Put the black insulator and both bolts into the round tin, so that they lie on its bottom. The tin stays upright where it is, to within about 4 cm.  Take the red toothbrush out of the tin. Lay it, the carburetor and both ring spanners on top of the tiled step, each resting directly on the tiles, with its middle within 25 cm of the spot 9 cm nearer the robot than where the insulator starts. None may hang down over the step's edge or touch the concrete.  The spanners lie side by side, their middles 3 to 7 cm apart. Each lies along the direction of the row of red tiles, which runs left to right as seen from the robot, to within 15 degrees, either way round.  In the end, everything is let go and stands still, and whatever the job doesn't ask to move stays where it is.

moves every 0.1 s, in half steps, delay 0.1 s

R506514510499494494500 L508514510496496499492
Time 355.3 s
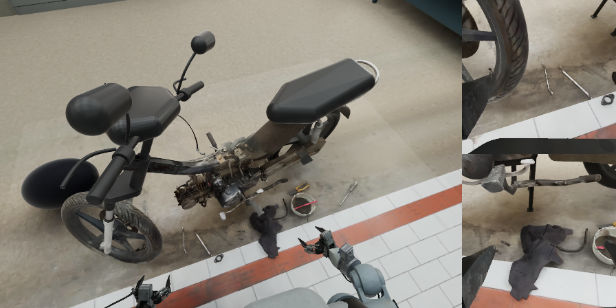C556 R585769323458559569587503550101e626716182 L424766280500559581600500500102e467719139

R513526522499490487500 L516530520492492498492
R520540534498486483492 L529540534493492496483e468518515
R523548539497482479491e580490575 L534546539491490496487e460524521
R527552540495482478489e582480584 L538554538487490495480
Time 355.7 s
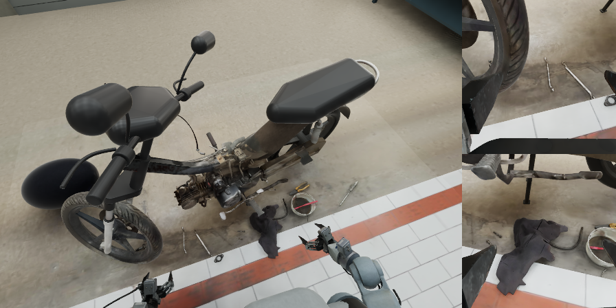C556 R588776329459565564581493558095e635716191 L426775285494565576600499508085e462723142

R525552539495482478493 L539550543489490493486
R527552540498482477491 L536550546491490494480e403512534
R527552542498482477494 L536556540489490495486
R525552539495482478492e552476589 L536560536486492497480
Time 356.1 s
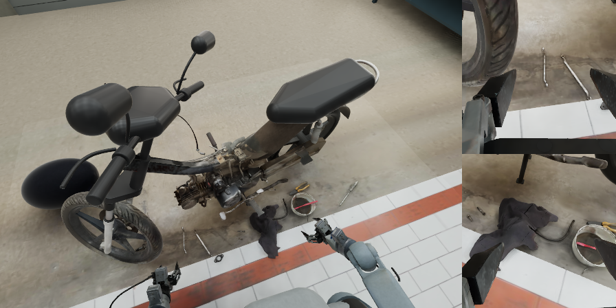C556 R594786337463573558570482569084e648713208 L432785293490571570598496518063e450729150

R527552542495482478494e549472593 L538558538487490495486e418526566
R527552540498482477491 L532558537488490497480e437534571
R529552540498482477494 L532558537488492497486
R527552540495482478492 L532562537489492495484
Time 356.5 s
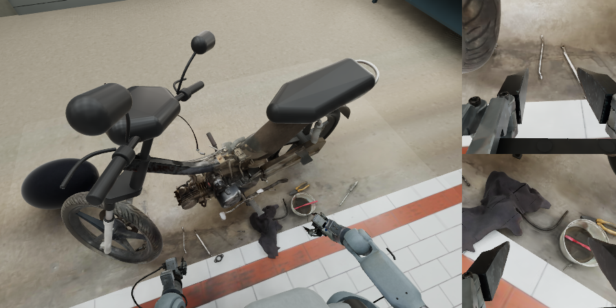C556 R599796345468580551557473578075e656709226 L438797300486577562596496527040e437735163

R529552542495482478494 L530560538489490495490e493548570
R527552542498482477491 L527562533489490495494e497546569
R529552540498482477494e509480589 L526558535490490498500
R527550542498480477491e500490582 L527562533490490498500
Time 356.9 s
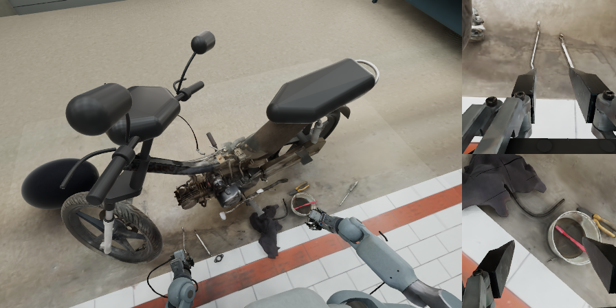C556 R604806353474586545541467585065e658706243 L443809306484582554594496535031e438745177

R531550543498480477494 L527564533489490495500e508536566
R527550542495482478492 L521566530488490497500e496526567
R528548546497484479494 L519562531490492500500
R523548547497484479491 L524566529491492496500
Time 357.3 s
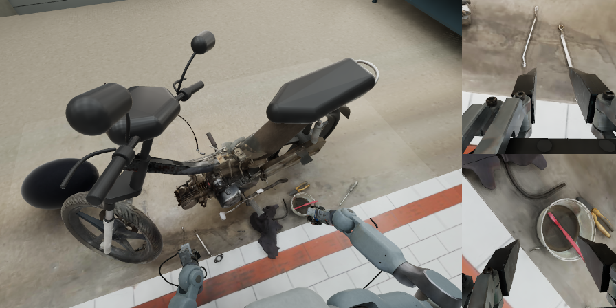C556 R610817361484590540522464591056e656710256 L448822313482586547591496542031e441752189

R524548543497484479494 L522566528491490496500e509520562
R522548545497482479492 L518566527488490497500e500516566
R524548543497482479494 L519564530490492500500
R524548545497484479491 L519564530490490498500
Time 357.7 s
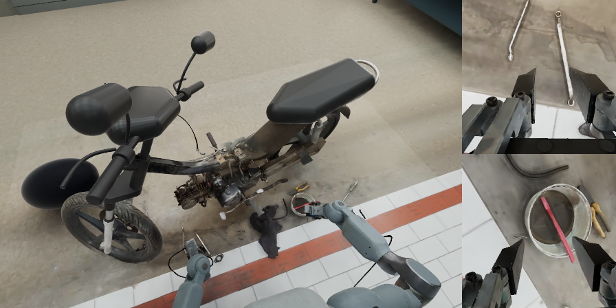C556 R615826370494593536503464593046e649718265 L453834319481590540587496549031e445757202

R526550544497484479494 L520566526488490497500e510510568
R524550543497484479492 L518566527488490497500e501506572
R527550542497484479494 L516564529490492500500
R515528524499490489500 L511540515494494501500
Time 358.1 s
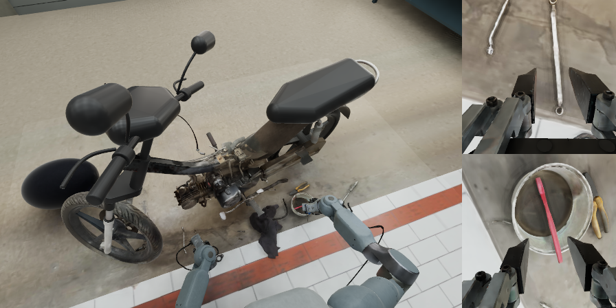C556 R621836379504594535485466593037e642725274 L457847324481593532583498555031e447759214

R514528518498494491495 L505536512496496501500e490496541
R515534522499492489500 L503542513496496499500e484492548
R509536521498494491500 L501540515494498501500
R509520513 L500524508
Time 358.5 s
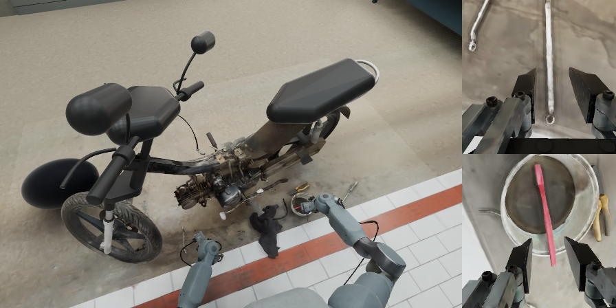C556 R623842382508594534478468592032e636728279 L458855327481594529582499558031e448759222

R506516510 L500520508
R502518509 L497522505e482492522
R501520506 L495524503e480490524
R503518505 L492518506
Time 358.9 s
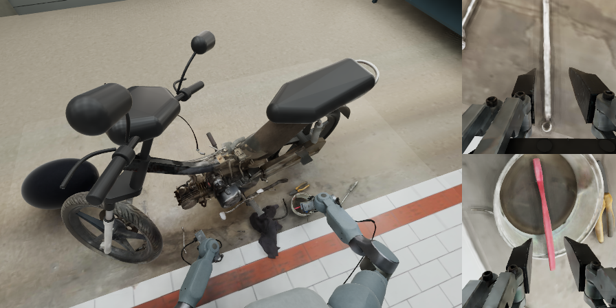C556 R624846384509594534478469592032e633730281 L459859328481594528581499558031e448758226

R503514505 L495514503
R501512504 L497512503
R501512506 L499512504
R501512504500498498500 L497512503e490494516
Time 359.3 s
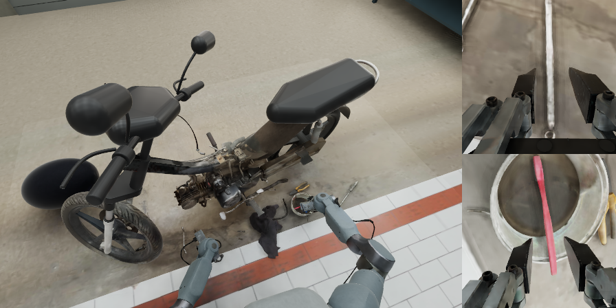C556 R624848385509594534478469592032e631731283 L458862329481594528582499558031e446758228

R501512504 L497512503e487492517
R500508502 L493506502
hold
hold
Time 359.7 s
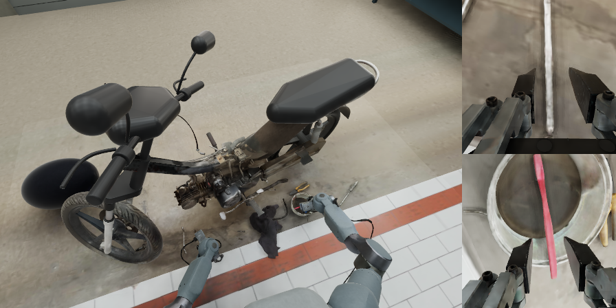C556 R624850386510594534477469592032e629732284 L458863330481594528582499558031e445757230

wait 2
R499514504 L496510501
R502526509 L495518503
R503540511 L493524504
R509540513 L497522505
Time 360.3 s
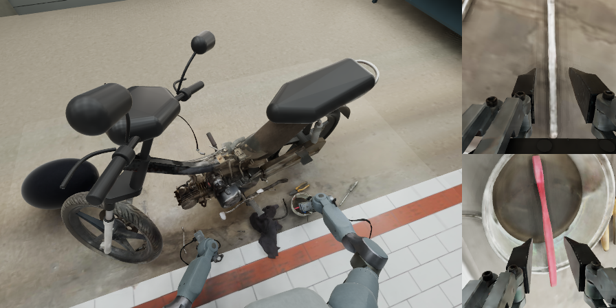C556 R624854388509593535476468592032e625734286 L457866330481594528582499558031e446757231

R508532508 L495516503
R511526507 L497514503
R508524508 L499514506
R507520506 L499512504
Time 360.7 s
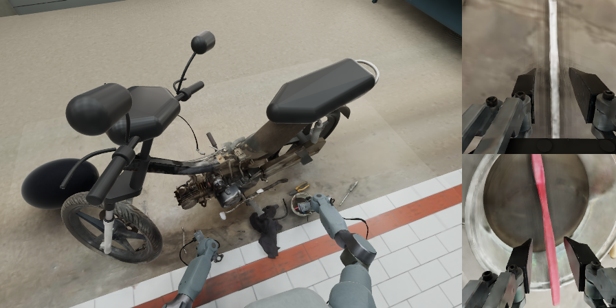C556 R624860389509593534476468592032e618736290 L456869331481594528582499558031e447757233

R507514504 L500510502
R505512503 L500508502e494494515
R503510503 L501504502e490494514
R504506501 L495502503
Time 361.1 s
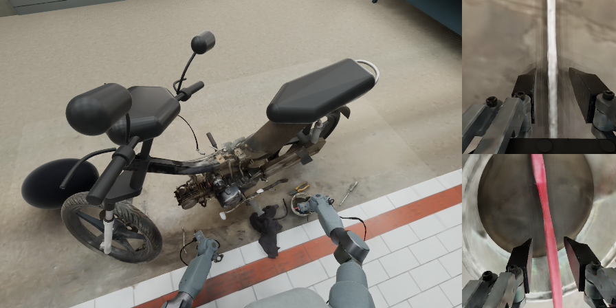C556 R625863390509594534477469592032e614736293 L456871331481594528582499558031e447756235

R504506501 L497506503
R503510503500500500483 L500506502500498500483
R501512504500500500483 L501504502500498500483
R504506501498502500488 L502502500500500500488
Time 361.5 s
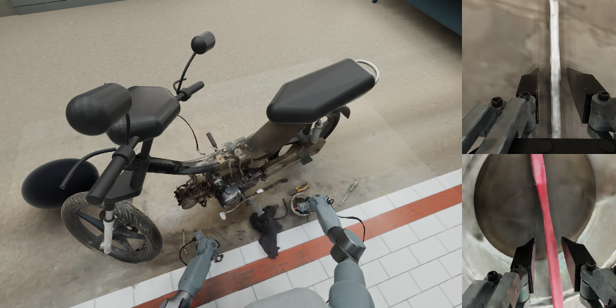C556 R625865391509593534476468592018e611736295 L455872332480594528581500558017e446756236

R504502499
hold
R500500498500500500484 L502502499500500500486
R500500500500500500485 L500500500500500500486
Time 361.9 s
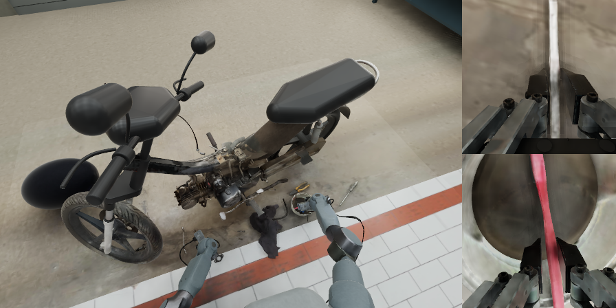C556 R625865391509594534477469592009e609736296 L455872332481594528581499558011e446756236

R502502499500500500491 L500500500500500500490e494496507
R505502497500500500491 L500500500500500500490
R500502498500500500491 L502500499500500500490
hold
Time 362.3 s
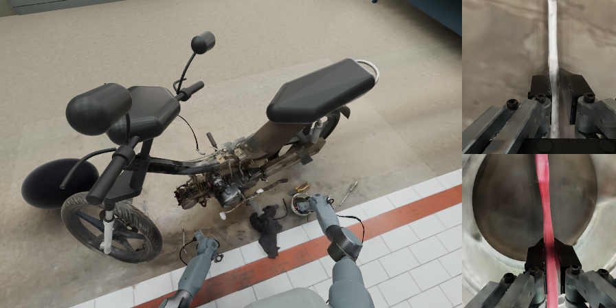C556 R626865391509594534477469592009e610736296 L455872332481594528581499558011e446755236

hold
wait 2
R502482499 L500490500
R506464499 L500480502
R509440506 L501466506
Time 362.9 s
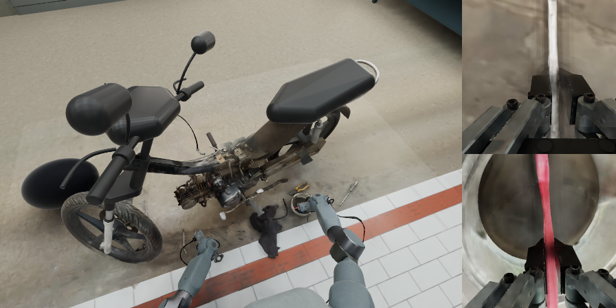C556 R627862390510594533477470593009e615735293 L455870331480594528581500559011e445755236

R499428512 L502460507
R492424508 L504454509
R487424503 L504450509
R478430490 L504448507500504500490
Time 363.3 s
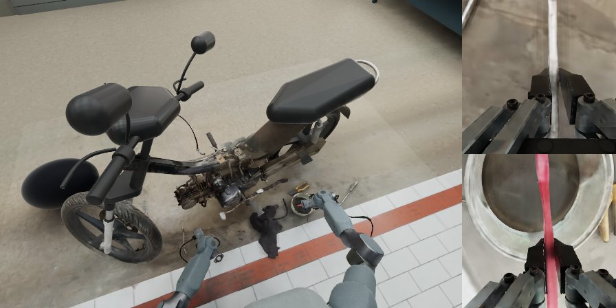C556 R628848389510594533478470593009e627731287 L456862332480594527581500559011e442755234

R469436482 L505446503
R455462466501494504491 L511456490500510500490
R447482456501492506491 L517464480499518498490
R449496446499494506491 L519476466496522499490
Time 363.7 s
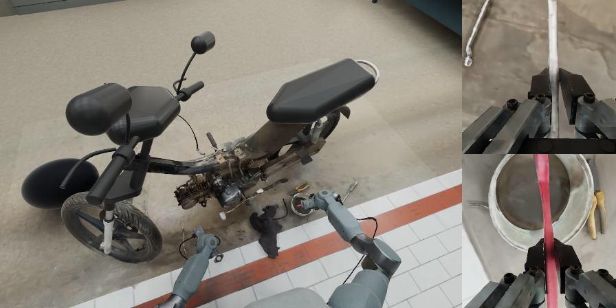C556 R621841383507594533476469592009e636728280 L458853330483595527585500552011e438753230

R451498447499494506491 L520482462496524499490
R451498449499494504491 L523490456496526499490
R453498449499494504491 L523494456496526499490e453474488
R448498450499494506491 L525496457496526499490e451470496
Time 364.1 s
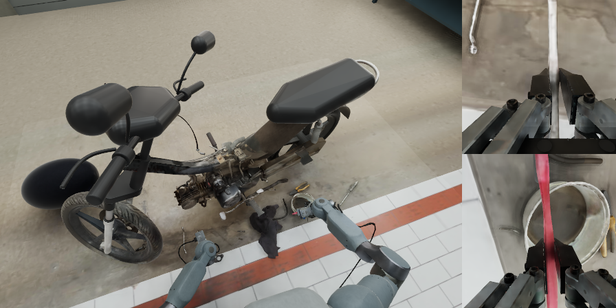C556 R612841371504595532474470592009e640726274 L462851320488596526593501536011e431750226

R453498449499494506491 L520494460496528499490
R451498449499494506491 L523494458496528499490
R453498449499494504491e510502469 L521496458496528499490
R452498451501494504491e509504471 L525498457496528499490e459468508
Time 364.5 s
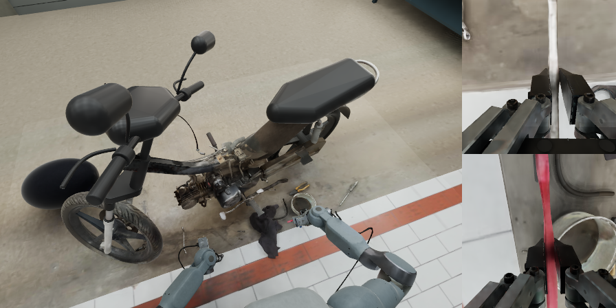C556 R603842360500595530471471591009e643726269 L466851312494597525599502517011e422745224

R449500448501496506491 L521496458496526499490e457462516
R451500447499496506491 L519494466498528500490
R453498449499494504491 L519494466498528500490
R453498449499494504491 L519496464496528499490
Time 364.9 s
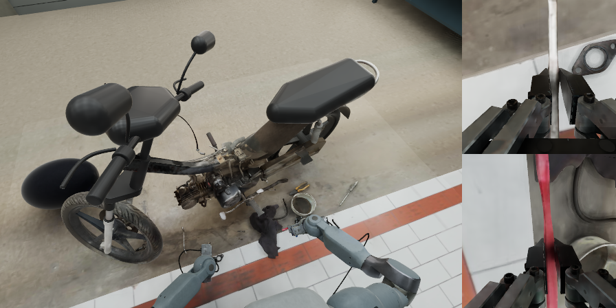C556 R594843349496595529469471591009e645726264 L470851303499597523600502498011e415739225

R451500447499494506491 L519496466499528498490e465462524
R453500447499494506491 L516496469500528498490e464456530
R454500445499496504491 L512496470498528500490
R453500447499496504491 L518496469499528498490
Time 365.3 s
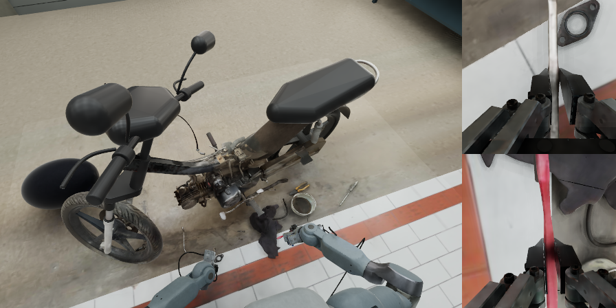C556 R585843337492596528467471590009e646726260 L473850296505598521597500478011e410733228

R449500446499494506491 L515494471500528498490
R449500446499494506491e497514472 L514496468499528498490e478464530
R449500446499494506491e495516470 L515496471499528498490e478462538
R449500446499496506491 L510496476500528498490
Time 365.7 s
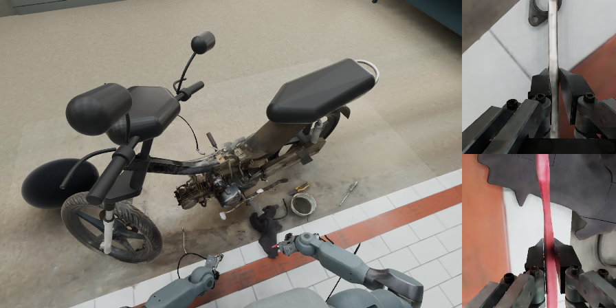C556 R576844326488596526465471589009e646727256 L477850290511598519591498458011e406728231

R451500449499496506491 L513496474500526498490
R449500446499494506491 L513496474500526498490
R451500447499494504491 L514496477502528499490e489470534
R449500446499494506491e488520466 L510498478502528499490e488466538
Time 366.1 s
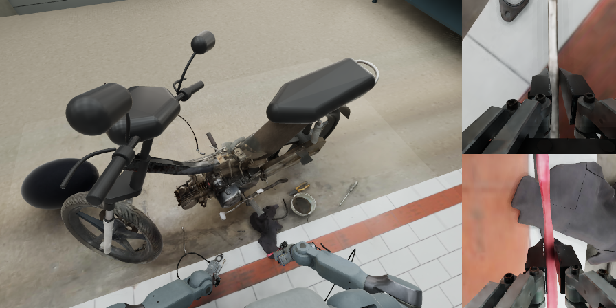C556 R567845315485596525463471588009e645730252 L480849284516597517581497442011e404723234

R447500446499494506491e487522462 L509496482503528497490
R452502445499496506491 L510496484503526497490
R451500447499496506491 L508498483503526497490
R452500445497496505491 L510496486503526497490e497474530
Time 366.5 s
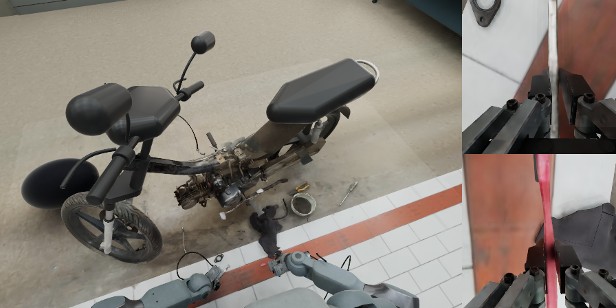C556 R558846303480595523460471587009e642733245 L483849281522596516567497426011e402718240

R449500446499496506491e482522463 L508496485503526497490e498472534
R451500449499496506491e478524455 L509496488505528497490
R452502443497496505491 L508498485505528497490
R453500449499496504491 L510498486503526497490
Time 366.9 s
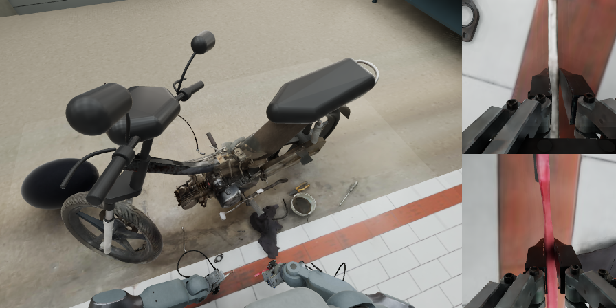C556 R549847292477595520458471586009e639737239 L484849277527595514551498414011e402715244

R451500447499494506491 L511498488503526497490
R449500446499494506491e477518453 L510508492505524497490
R453500449499496506491e472520446 L508518492503520497490
R469500466 L503514495500512498490
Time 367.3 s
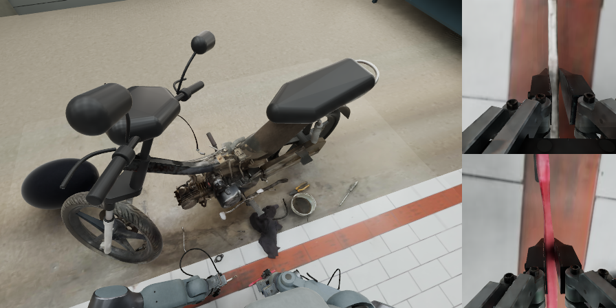C556 R539847280473595518456471585009e635740233 L487850274532594511536499407011e403714247

R481514485 L502518500502508500490
R480526491502498500491 L506522501502508500490e515508522
R479526486e470518470 L507522498500508500490e516510520
R488524499e472516470 L501520502
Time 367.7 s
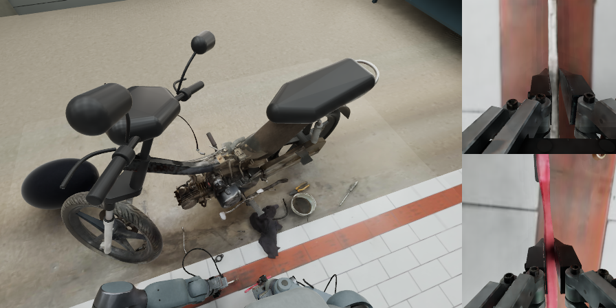C556 R535851277472594518455470584009e631743228 L489854274532594509530499405011e405715250

R493524504 L502518507
R500522510 L506516501
R495516511 L503512503
R495512511 L503510505
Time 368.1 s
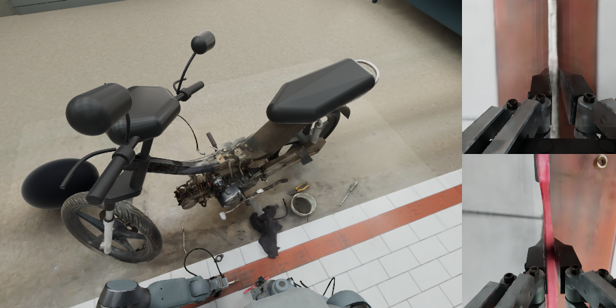C556 R534855277472594517456471585009e627745225 L489857274532594509530499405011e407717252

R493510511e485508486 L503508505
R494510509e483508484 L505508505
R497512505 L503508505
R500512508 L503506505
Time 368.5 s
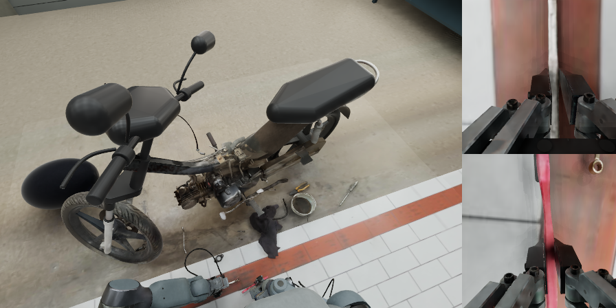C556 R533858277472594517455471585009e625747224 L490859274532594509530499405011e408718252

R498504510 L501504502
R498500510 L503500503
R498498508
R498498508
R498498508
R498498508
R498498508
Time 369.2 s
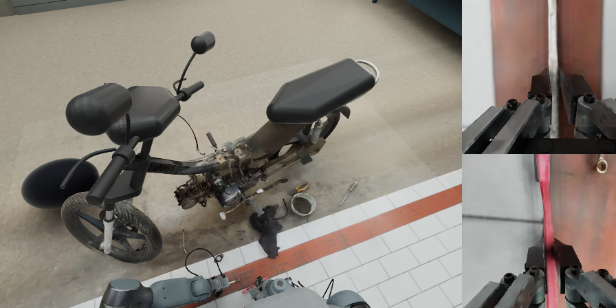C556 R533859277472594518456471585009e624747224 L490859275532594509530499405011e408719252

R499498506
hold
hold
R500500500500500502514 L500500502500500500516
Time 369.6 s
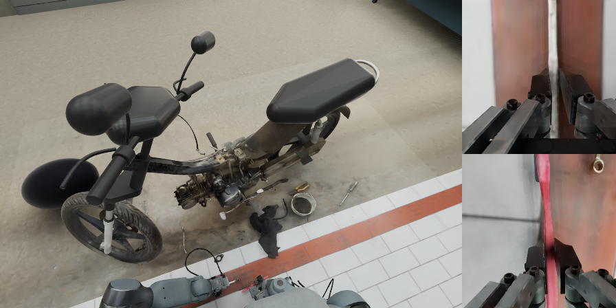C556 R533859278472594518456471585009e624747224 L490859275532594510530499405011e408719252

R500500500500500502514 L500500502500500500516
R502500499500500500512 L498500500500500500514
R503502497 L498500500500500500505
hold
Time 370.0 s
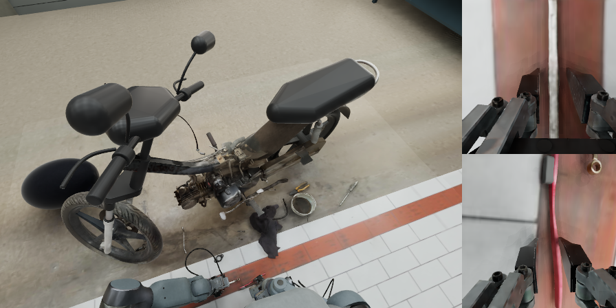C556 R532858278471594518456470585022e624747224 L490859275532594510530500405026e408719252

hold
hold
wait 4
R505486497 L494486499
R508472494 L491472496
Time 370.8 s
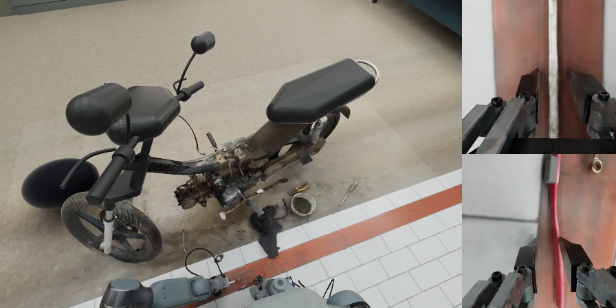C556 R533858278472594518455471585022e626746224 L489858275532594510530500405026e407717252

R507452496 L489452495
R506438499 L491440494
R484446515498498500500e495502495 L476454515503486497500
R460458529496496499500e468526506 L463474532507474496500
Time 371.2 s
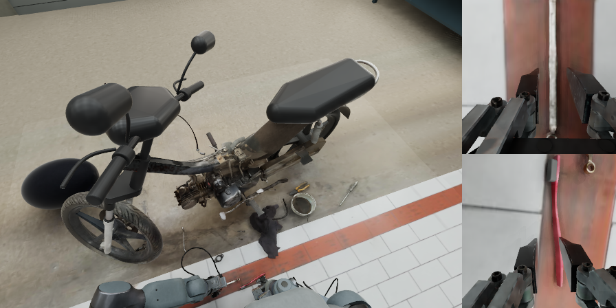C556 R535849276473595515454473585022e627745224 L486849275533594511534500406026e402712248

R439472545496498499507 L450496543509468496500
R438484551497496497507 L454506544508466494500
R436490550495494497508 L447512547507464496500e489512452
R438494551495494497500 L445512548509466496500e493514455
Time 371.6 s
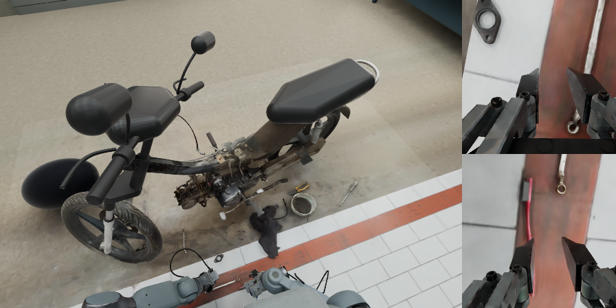C556 R524846283475596510451479584030e618752230 L475849285531592525555504417026e399711240

R438494551495496497506e427540544 L447512547507464496500
R439494547495496497500e427534546 L445514546507464496500
R437494548494496499506 L447512549509466496500
R440494551495494497505 L443514546507466496500
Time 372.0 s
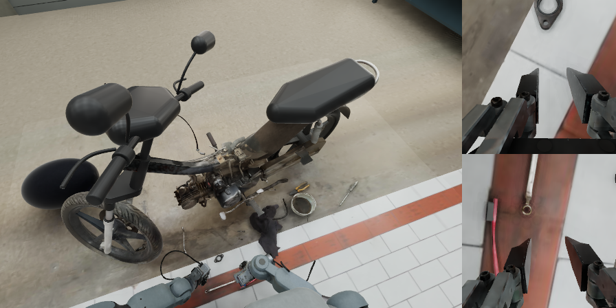C556 R513845291478597504447485584036e604759240 L465851295527588538575505434026e398713234

R439494547493494496507 L445514548507466496500
R439494547493494496505 L443514548509464498500e506524475
R439494547495496497506e445500589 L445512546509464498500e508526475
R439494547495496497500e449494597 L448512545507464496500
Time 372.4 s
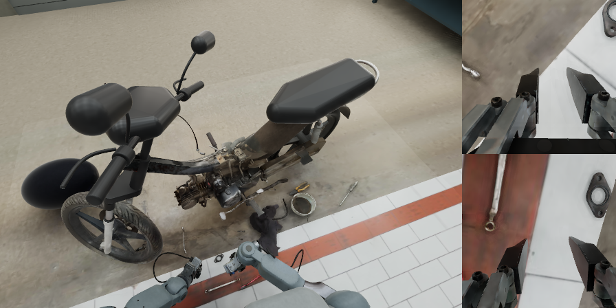C556 R501845299480598496444492582044e591761254 L453853305518585549589506456026e399717231

R442494550495492495506 L447512549507466496500
R441494547493494494505 L447512549509466496500
R442502541493496494506 L447514547509466496500
R445510540495496497500e441472580 L448514545507466496500
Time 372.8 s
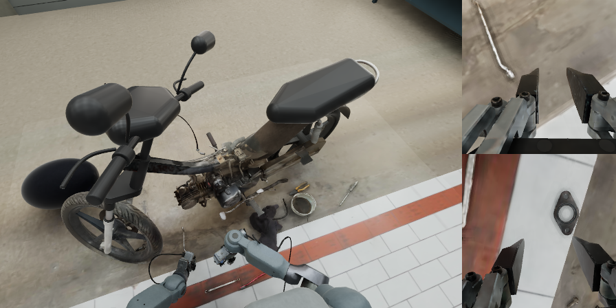C556 R490845307485598491440498580051e580759268 L443855315508581558598504480026e402721229

R462536521e465476566 L445514546507466496500
R485556517 L445512546507464496500e523534491
R497540497 L467508525505478497500e515524489
R495510497e497490522 L476512523504484499500
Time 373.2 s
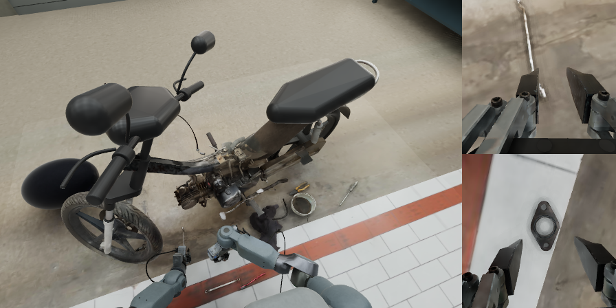C556 R485853309486598490439500580052e573756277 L433857323498578562600502502026e405727229

R494498501e503488530 L472518528502484499500
R500498510 L474516531503484497500
R499496506 L482508516502490499500
R495496503 L493514511
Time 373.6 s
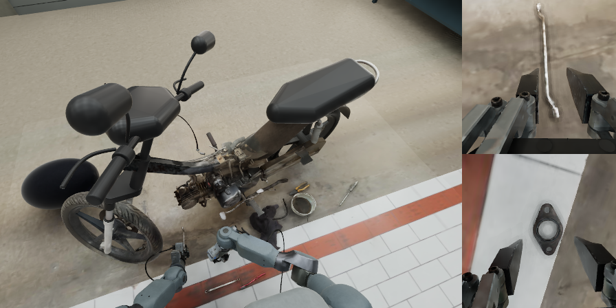C556 R485853310486598490439500580052e574755280 L428859328493577564599500511026e408730231

R494496499e502488523 L499518512
R496498499e503486528 L499518514
R504500509 L495514511
L498512510
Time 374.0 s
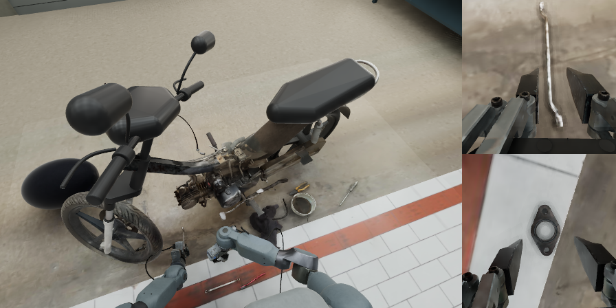C556 R484853310485598490439499579052e574754282 L428863330493577563599500511026e410732233

L498510510
L498508510
Re503490521 L497508512
Re503488521 L500508510500498500500
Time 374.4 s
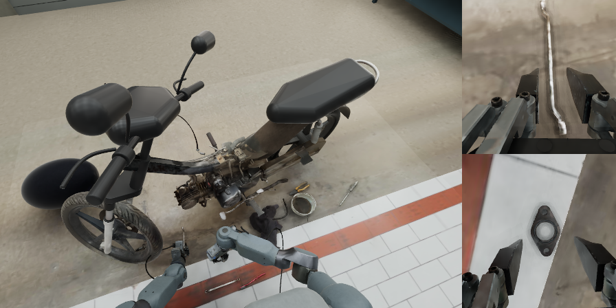C556 R484852309485598489440500580052e574753282 L427865331493577563599500511026e412734234

R505500505 L501504506e509510496
hold
hold
L502502499
